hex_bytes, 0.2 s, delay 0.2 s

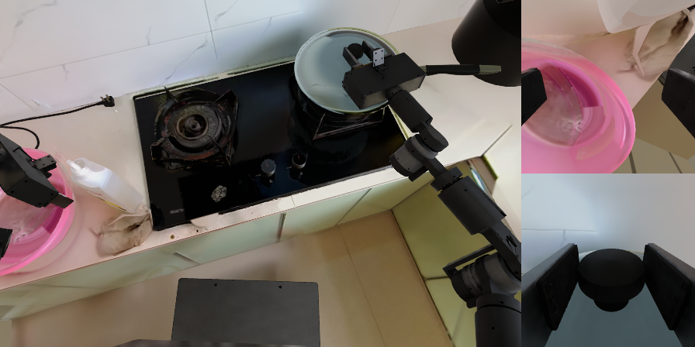R 227 596 568, -37 16 92, 93 0 37, 44. L -482 647 226, 1 100 -3, 72 -3 -69, 86. Camera 832, -2 93 37, 100 2 0

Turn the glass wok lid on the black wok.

7FD7EE8086C2810830FFF800800800800800800000
